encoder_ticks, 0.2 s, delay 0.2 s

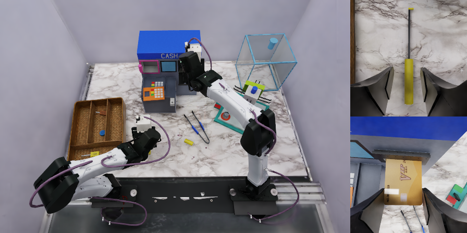R joints 37 113 108 -31 27 18, 472 -35 246, 85 7 -53, 8 -100 0, 54. L joints -50 66 26 -7 -40 -36, 243 166 80, 83 2 -56, 3 -100 1, 40. Camera -160 21 979, 49 1 -87, 0 -100 -1
2464,3329,3276,1696,2358,2249,54,1476,2794,2342,1967,1590,1642,40

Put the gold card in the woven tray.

2480,3288,3219,1709,2383,2261,49,1476,2794,2342,1967,1590,1642,40
